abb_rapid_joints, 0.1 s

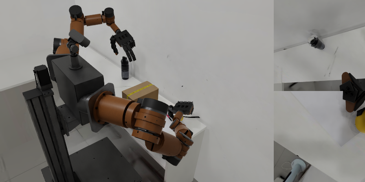R joints 134 -76 22 39 -84 -30 -45, 607 -193 33, 0 0 -100, -99 11 0, 106, tips -95 -60 160, -144 -172 147, -121 -194 144, -37 -90 43, -19 -109 35. L joints -80 27 -105 81 -8 71 93, 489 415 374, 4 23 -97, 55 -82 -17, 151, tips -93 48 166, -183 207 115, -159 231 112, -37 90 42, -19 109 35. Camera -448 -1066 1190, 49 67 -56, 81 -59 0
T_ROB_R: MoveAbsJ [134.2,-76.1,22.4,39.3,-83.9,-30.4,-44.5], vmax, fine, tool0;
T_ROB_R: g_MoveTo 106.4;
T_ROB_R: Set_thumb [-94.6,-59.6,159.8];
T_ROB_R: Set_index [-144.5,-171.6,147.0];
T_ROB_R: Set_middle [-120.9,-193.5,144.4];
T_ROB_R: Set_ring [-37.1,-90.3,43.0];
T_ROB_R: Set_little [-18.9,-109.1,34.9];
T_ROB_L: MoveAbsJ [-80.4,26.7,-105.1,81.4,-8.0,71.0,92.6], vmax, fine, tool0;
T_ROB_L: g_MoveTo 150.5;
T_ROB_L: Set_thumb [-92.7,47.6,166.1];
T_ROB_L: Set_index [-182.8,206.9,114.6];
T_ROB_L: Set_middle [-158.5,230.8,112.1];
T_ROB_L: Set_ring [-36.8,90.4,42.2];
T_ROB_L: Set_little [-18.5,109.3,34.8];

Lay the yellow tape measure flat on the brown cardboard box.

T_ROB_R: MoveAbsJ [134.4,-76.4,21.1,37.5,-85.4,-30.9,-41.8], vmax, fine, tool0;
T_ROB_R: g_MoveTo 103.8;
T_ROB_R: Set_thumb [-94.5,-59.6,159.8];
T_ROB_R: Set_index [-143.9,-171.0,147.3];
T_ROB_R: Set_middle [-120.4,-193.0,144.7];
T_ROB_R: Set_ring [-37.3,-90.4,42.8];
T_ROB_R: Set_little [-19.2,-109.3,34.3];
T_ROB_L: g_MoveTo 150.1;
T_ROB_L: Set_thumb [-92.3,48.1,165.9];
T_ROB_L: Set_index [-183.3,207.4,113.8];
T_ROB_L: Set_middle [-158.8,231.0,111.7];
T_ROB_L: Set_ring [-37.1,90.7,41.8];
T_ROB_L: Set_little [-18.2,109.3,35.6];
